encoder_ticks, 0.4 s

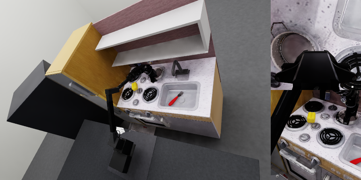R joints -4 49 -25 5 56 71, 471 -28 41, 14 3 -99, -97 -21 -15, 33. Camera -1 -503 731, 38 61 -69, 30 -79 -54
1997,2609,1767,2107,2686,2854,33

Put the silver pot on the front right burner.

1999,2632,1756,2110,2672,2854,0
